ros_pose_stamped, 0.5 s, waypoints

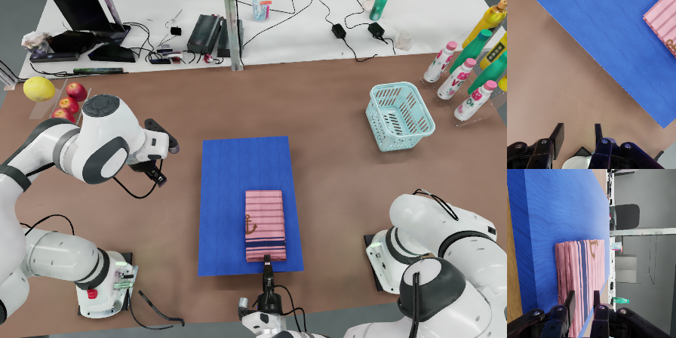R -25 -59 125, 96 -4 -26, 26 -1 97, 24. L 205 261 331, 0 0 -100, -72 -69 0, 40. Camera -193 -24 1134, 45 -1 -89, -7 -100 -2
right_pose: {position: {x: -0.0254, y: -0.0594, z: 0.1251}, orientation: {x: 0.574, y: 0.548, z: 0.422, w: 0.439}}
right_gripper: {position: 0.0244}
left_pose: {position: {x: 0.2053, y: 0.2611, z: 0.3314}, orientation: {x: -0.920, y: 0.392, z: 0.003, w: 0.001}}
left_gripper: {position: 0.0396}

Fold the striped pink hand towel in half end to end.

right_pose: {position: {x: -0.0434, y: -0.0576, z: 0.1540}, orientation: {x: 0.578, y: 0.547, z: 0.418, w: 0.439}}
right_gripper: {position: 0.0398}
left_pose: {position: {x: 0.2054, y: 0.2612, z: 0.3313}, orientation: {x: -0.920, y: 0.392, z: 0.003, w: 0.001}}
left_gripper: {position: 0.0393}
